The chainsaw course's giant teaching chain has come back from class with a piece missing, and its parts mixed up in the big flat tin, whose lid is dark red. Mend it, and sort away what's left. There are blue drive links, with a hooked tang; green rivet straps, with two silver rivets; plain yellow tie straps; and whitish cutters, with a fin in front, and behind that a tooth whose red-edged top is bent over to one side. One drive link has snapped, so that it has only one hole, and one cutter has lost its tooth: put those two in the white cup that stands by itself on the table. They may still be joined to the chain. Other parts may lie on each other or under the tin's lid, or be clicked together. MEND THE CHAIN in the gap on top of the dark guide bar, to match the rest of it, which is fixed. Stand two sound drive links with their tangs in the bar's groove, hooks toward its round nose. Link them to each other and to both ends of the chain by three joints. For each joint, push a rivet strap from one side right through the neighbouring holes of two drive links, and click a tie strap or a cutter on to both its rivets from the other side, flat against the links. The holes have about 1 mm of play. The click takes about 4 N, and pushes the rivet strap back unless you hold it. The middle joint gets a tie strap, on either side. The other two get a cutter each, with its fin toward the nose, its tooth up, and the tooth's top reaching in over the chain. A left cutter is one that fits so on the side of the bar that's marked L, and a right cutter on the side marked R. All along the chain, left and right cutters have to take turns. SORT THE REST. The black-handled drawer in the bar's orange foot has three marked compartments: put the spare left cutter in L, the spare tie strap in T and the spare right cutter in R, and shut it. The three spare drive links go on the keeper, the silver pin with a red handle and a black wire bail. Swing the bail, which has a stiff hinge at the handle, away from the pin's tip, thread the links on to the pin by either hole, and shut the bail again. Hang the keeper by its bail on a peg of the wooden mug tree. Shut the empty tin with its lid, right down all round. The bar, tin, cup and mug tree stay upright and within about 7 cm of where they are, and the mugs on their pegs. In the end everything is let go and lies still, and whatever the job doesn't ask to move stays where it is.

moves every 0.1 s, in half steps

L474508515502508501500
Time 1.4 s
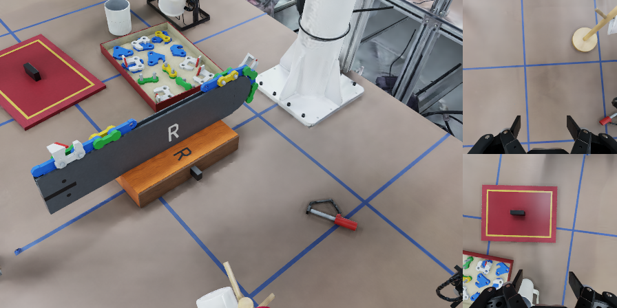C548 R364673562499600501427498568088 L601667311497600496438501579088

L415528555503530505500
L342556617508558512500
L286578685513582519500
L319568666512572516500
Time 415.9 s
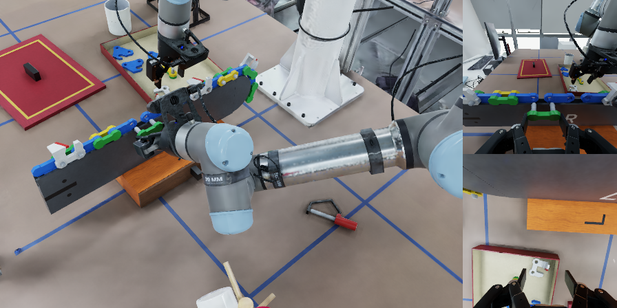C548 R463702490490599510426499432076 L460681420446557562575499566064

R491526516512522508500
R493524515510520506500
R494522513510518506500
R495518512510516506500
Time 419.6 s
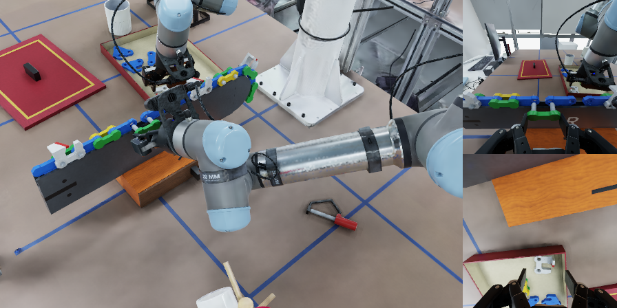C548 R460710495486595527412500453076 L458680421445557561575500567064

L492498509
L492500509
L493500508
L492500509
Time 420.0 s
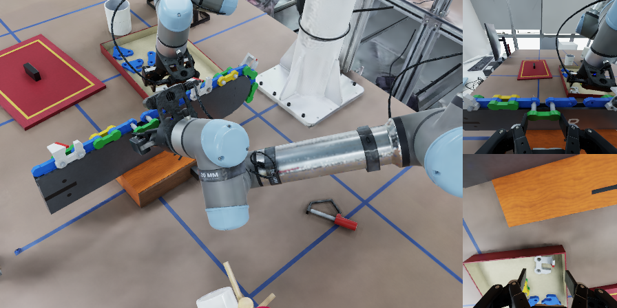C548 R460710495486595527412500453076 L458679422445557561575500567064

L492500509
L492500509
L491500511
L494500510
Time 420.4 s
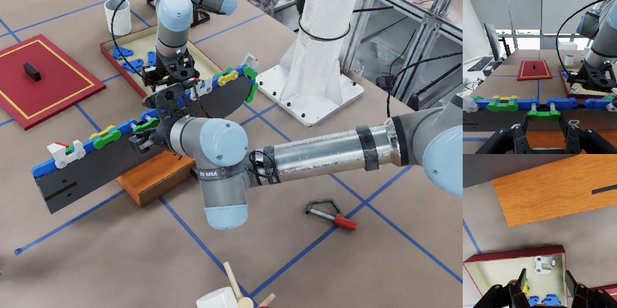C548 R460710495486595527412500453076 L457679423445557561575500567064

L500500500
L500500500
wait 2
L499500502
L496500505
L496500505
L493500508
L492500509
L492500509
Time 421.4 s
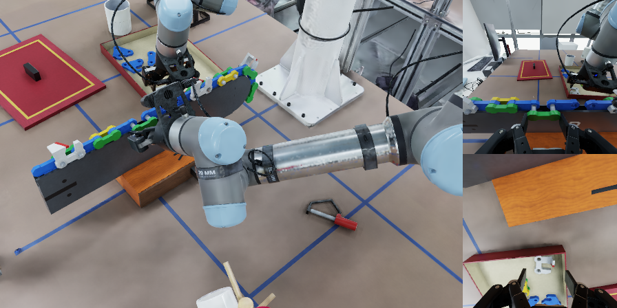C548 R460710495486595527412500453076 L457680423445557561575500567064

L493500508
L493500508
L493500508
L492498509
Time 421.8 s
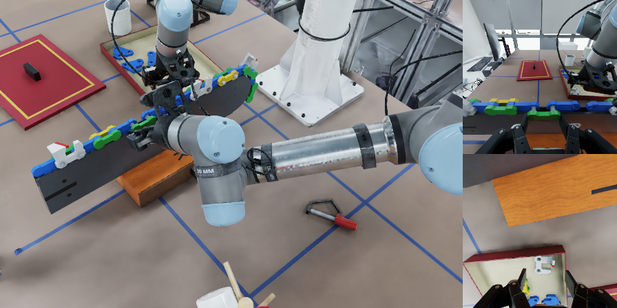C548 R460710495486595527412500453076 L456680424445557561575500567064

L493498508
L493498508
L493500508
L493500508
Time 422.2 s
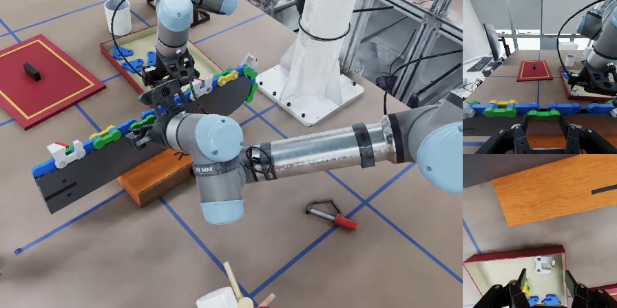C548 R460710495486595527412500453076 L455679425445557561575500567064

L493500508
L495500506
L495500506
L495500506
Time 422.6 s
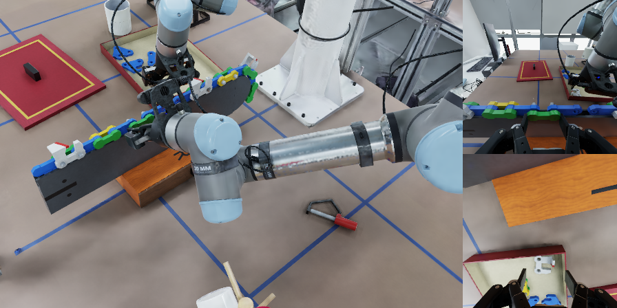C548 R460710495486595527412500453076 L455679425445557561575500567064

L496500505
L496500505
L497500503
hold
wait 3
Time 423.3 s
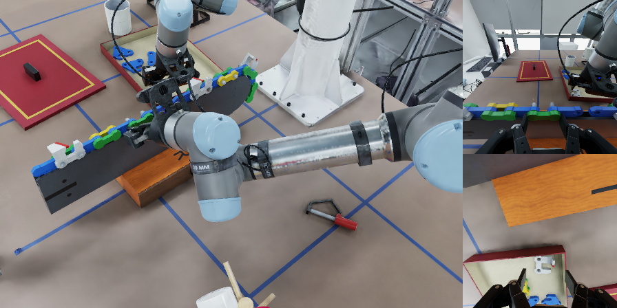C548 R460710495486595527412500453076 L454679426445557561575500567064

hold
L500500500500500500514
L500500500500500500509
L500500500500500500509
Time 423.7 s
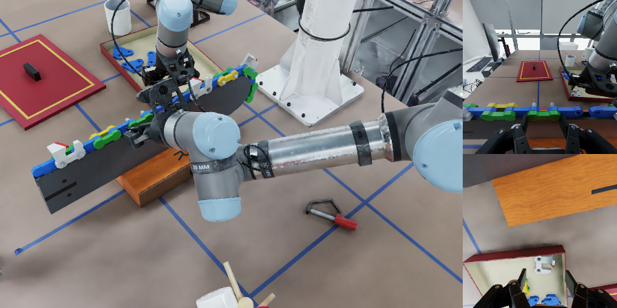C548 R460710495486595527412500453076 L454679426445557561575500567064

L500500500500500500509
L500500500500500500507
hold
hold
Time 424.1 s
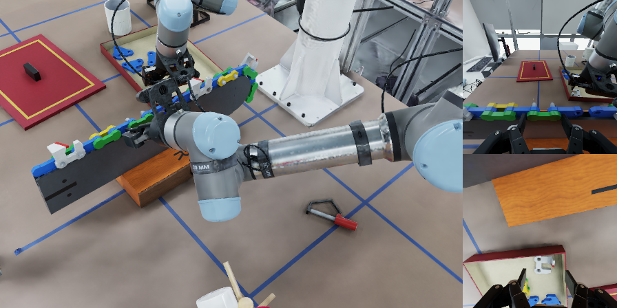C548 R460710495486595527412500453076 L454679426445557561575500567072

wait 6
L505494494
L512488486
L517482480
L522478474
L523476470
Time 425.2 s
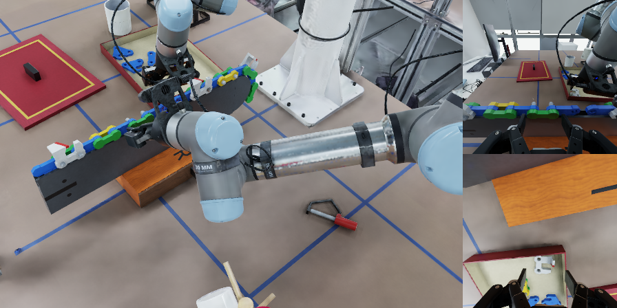C548 R460710495486595527412500453076 L456678425445557562575500566072

L523476470
L518480476
L513486482
L506492487
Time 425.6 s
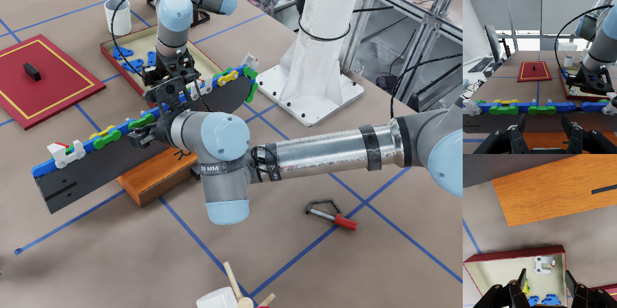C548 R460710495486595527412500453076 L458676422445557562575500566072

L504494490
L501496493
L502498494
hold
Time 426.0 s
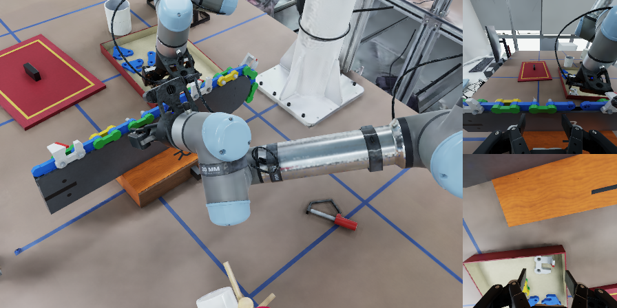C548 R460710495486595527412500453076 L458675421445557561575500567072

hold
hold
hold
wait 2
R500512503499502502484
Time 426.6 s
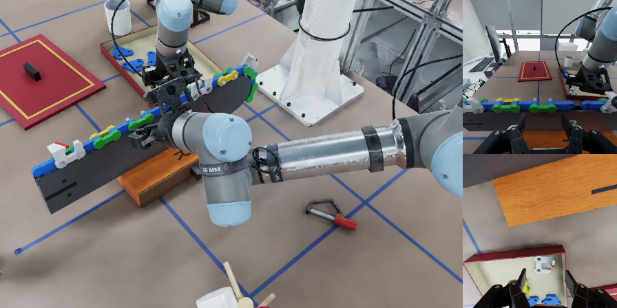C548 R460710495486595527412500453076 L458675421445557561575500567072

R498522506499502502484
R498534509499502502484
R499532510
R498536511500500500493
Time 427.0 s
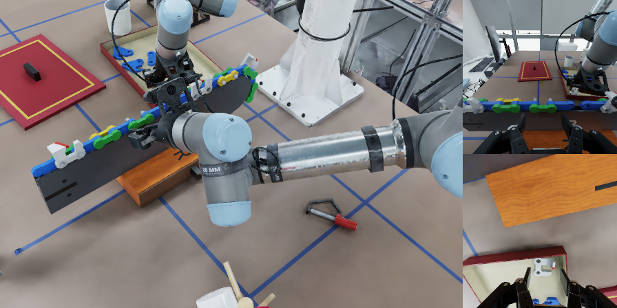C548 R460712495486595526411500454060 L458675421445557561575500567072

R497538513
R495538512
R495536512
R496534510
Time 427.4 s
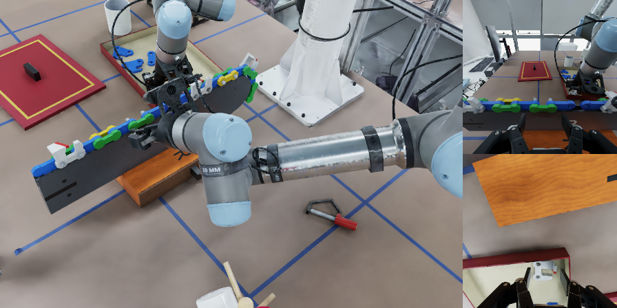C548 R459717496486595526411500454060 L458675421445557561574500567072

R498530509
R498528509
R498526509
R499522507
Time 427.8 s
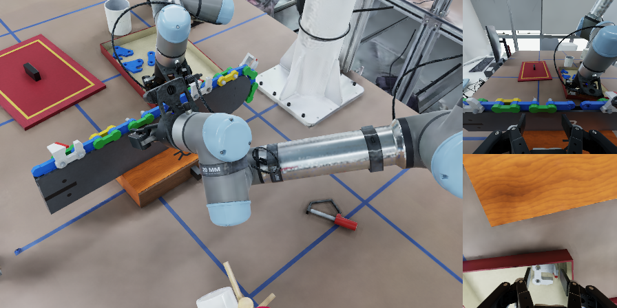C548 R459720497486595526411500454060 L458675421445557561575500567072

R499520507
R499518507
R500514506
R500512506
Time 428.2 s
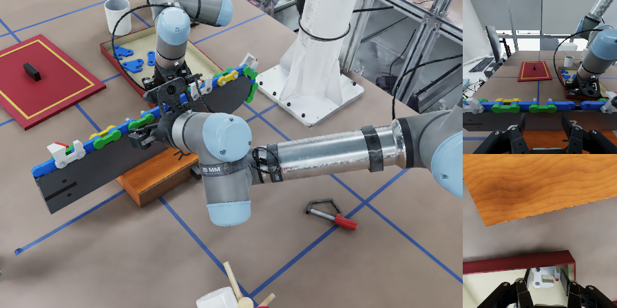C548 R459722498486595526411500454060 L458675421445557561575500567072

R502510504
R502508504
R500506503
R500506503
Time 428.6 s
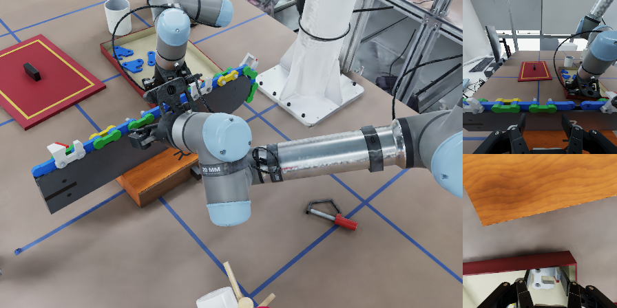C548 R459723498486595526411500454060 L458675421445557561575500567072

R500504503500500500460
R502504501500500500460
R502502501500500500460
hold
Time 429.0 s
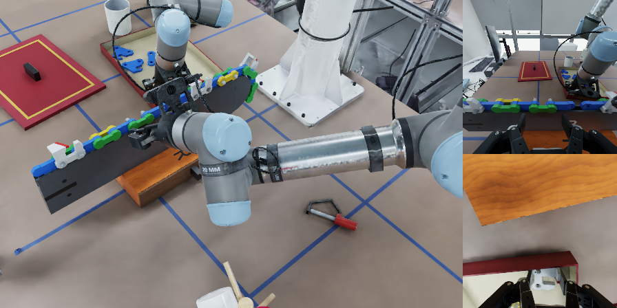C548 R459723498486595526411500454052 L458675421445557561575500567072

R500500500500500500460
R500494503500500500460
R500494503500500500460
R502494501
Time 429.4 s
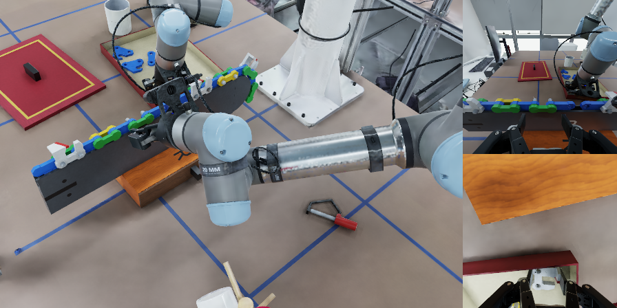C548 R459723499486595527411500454052 L458675421445557561575500567072

R500494500
R501496498
hold
R502484494
R505470491
R506458487
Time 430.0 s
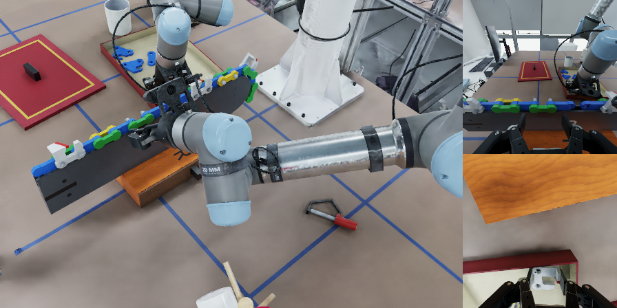C548 R459722498486595527411500454052 L458675421445557561575500567072

R506450484
R506446484
R507444482
R507442482
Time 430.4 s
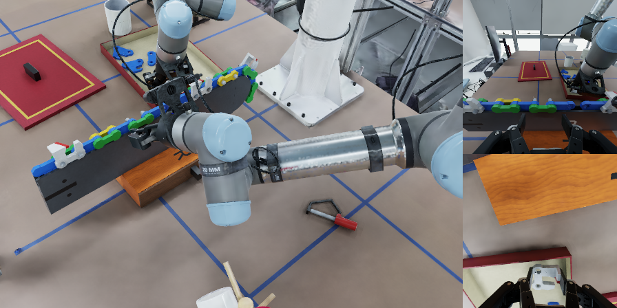C548 R460716497486595527411500454052 L458675421445557561575500567072

R506442481
R508430475487510499490
R511418469473520500490
R513408464462530501490
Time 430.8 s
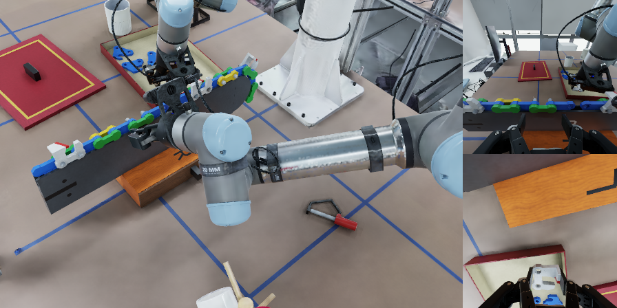C548 R461708494487596523410498457052 L458675421445557561575500567072

R513400461453536502490
R514398459449540501490
R514396457448542499490
R517396453446542498490
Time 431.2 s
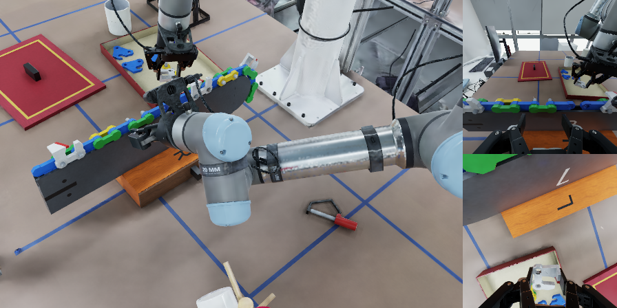C548 R463696489488599505404490473052 L458675421445557561575500567072

R518396452446542495490
R519396448446542492490
R520398446445542490490
R522400445447540485490
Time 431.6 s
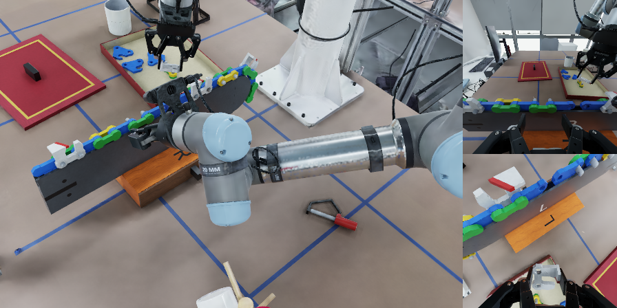C548 R465684483490598484401488493052 L458675421445557561575500567072

R523400443447540485490
R524400442448540481490
R524400442448538481490
R524400442449538477490
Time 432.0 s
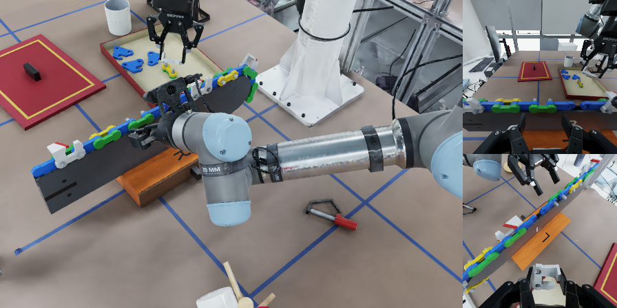C548 R468672476492593465401496511052 L458675421445557561575500567072

R524400442447538475490
R524400442449536474490
R526400443448536471490
R526400443448534468490
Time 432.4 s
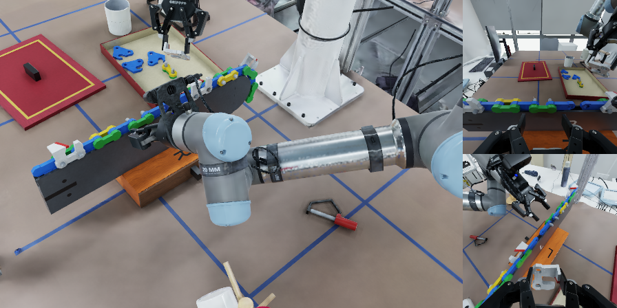C548 R471662470494586449403508524052 L458675421445557561575500567072

R526400443450532467490
R526400443449530464490
R525400444449528464490
R525400444451528462490
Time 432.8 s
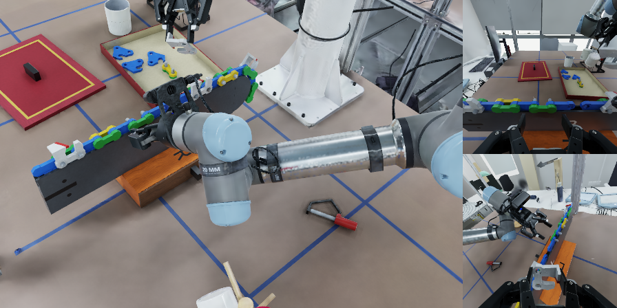C548 R474650463497573432410527533052 L458675421445557561575500567072

R525400444451528462490
R518426458462520470490
R512450471475514480490
R507472482486508488490
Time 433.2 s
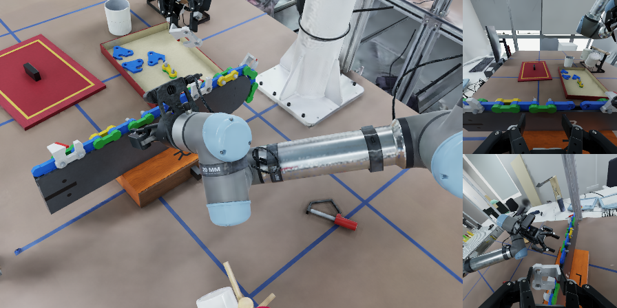C548 R476639457499559419419547535052 L458675421445557561575500567072

R502486491492504493490
R501494496
R500496497
hold
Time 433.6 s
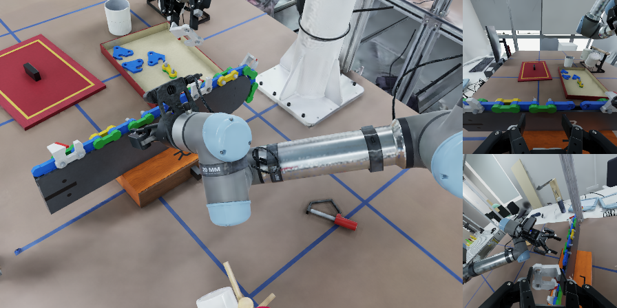C548 R477638456499557418420549535052 L458675421445557561575500567072

hold
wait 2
L499498502
L503492505502492504500
L508482512505482507500
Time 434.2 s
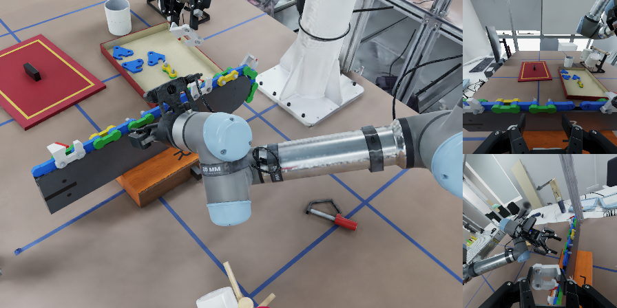C548 R477638456499557418421549535052 L458675421444557561574500567072

L517466520509470511500
L532448528515458513500
L546424529521450516500
L563398525524442518500
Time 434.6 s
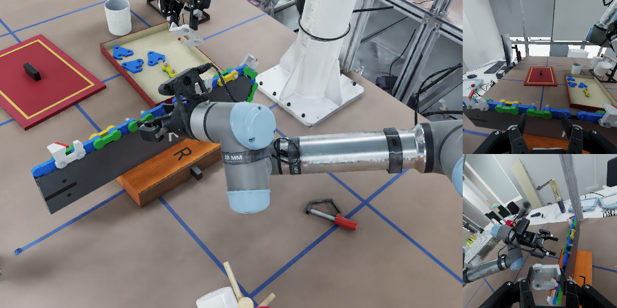C548 R476638456499557418420549535052 L461669424433550554562500578072

L578374520530440521500
L592354514531440522500
L600344505534442522500
L600346497533448520500
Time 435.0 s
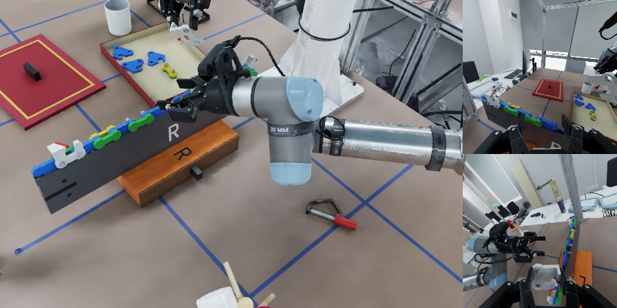C548 R476638456499557418420549535052 L471653425417538540541494591072

L592360492530456518500
L572392494522468514500
L549428495513478509500
L528458498509488505500
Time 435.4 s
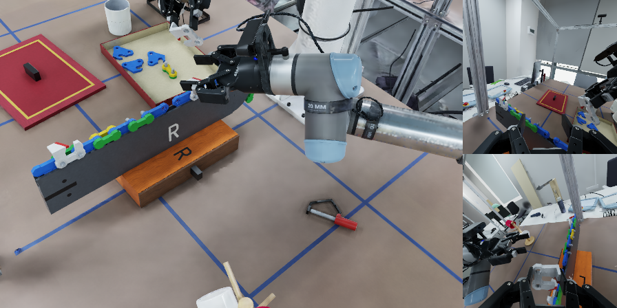C548 R476638456499557418420549535052 L480639424409529530528487595072

L516478500504494501500
L507490501
L503496503
hold
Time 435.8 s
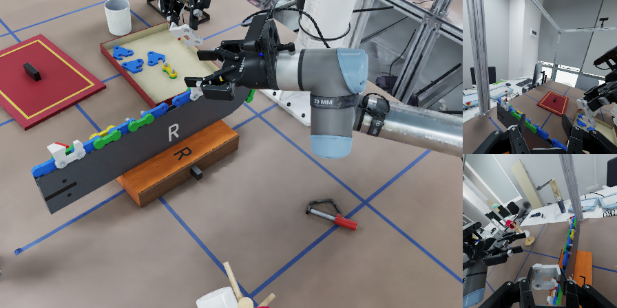C548 R476638456499557418420549535052 L482636424408528529526486596072

hold
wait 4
L503504518503498503500
L514510566513496503500
L532516621524492505500
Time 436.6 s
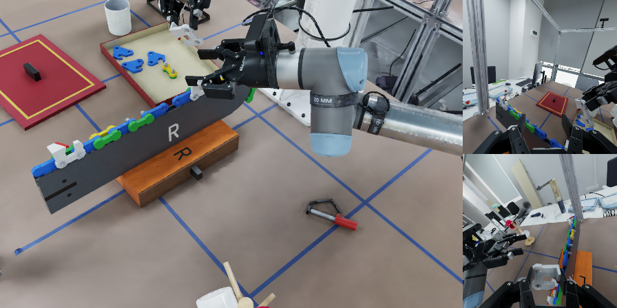C548 R476638456499557418420549535052 L482637427408527529525484595072

L554518666534488506500
L566516680540486506500
L564512654536486505500
L549506609527490502500
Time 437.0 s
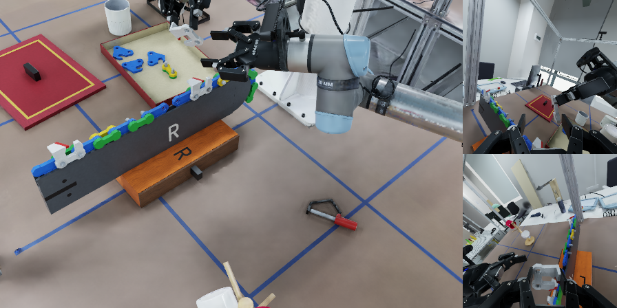C548 R476638456499557418420549535052 L489639447406521528521471593072

L533502566517494502500
L518500534510496501500
L510500516
L505498507
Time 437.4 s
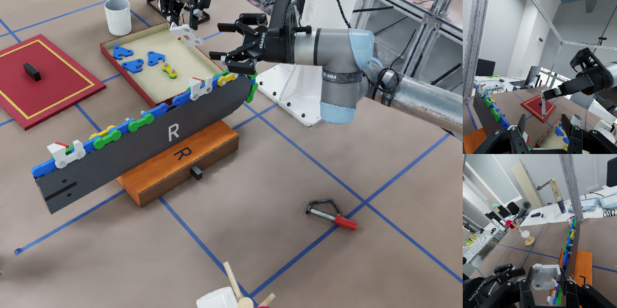C548 R477638456499557418420549535052 L492640453405519527519466592072

hold
hold
hold
hold
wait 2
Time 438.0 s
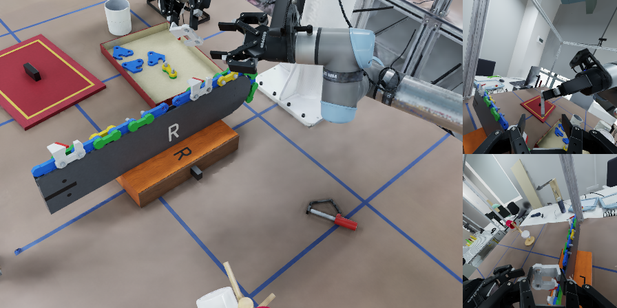C548 R477638456499557418420549535052 L492640454405519526519465592072

L492498501498500499460
L483496501498500499460
L479496503497500497460
L475498505
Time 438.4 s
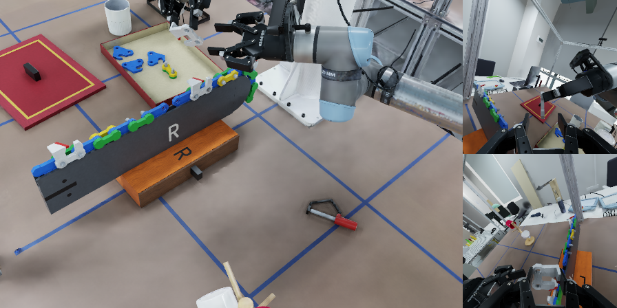C548 R477638456499557418420549535052 L491639454405519526519466592052

L475502505498498499461
L475502505498498499475
L478502504498498499488
L479504503498500499488
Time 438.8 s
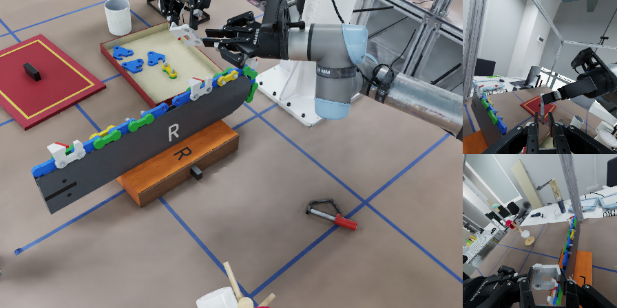C548 R477638456499557418420549535052 L488639455405520526518466592021

L480504501
L482504503
L482506503
L485504502
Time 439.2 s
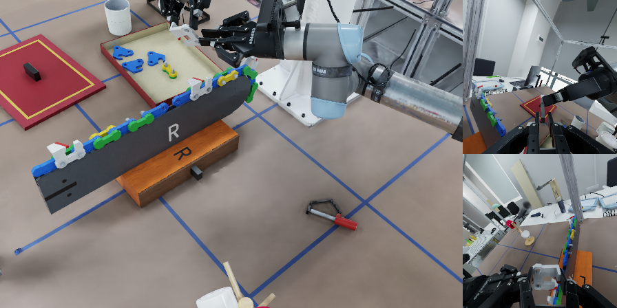C548 R477638456499557418420549535052 L486639455406520526518466592020

L485504502
L487504502
L489504501
L490504502
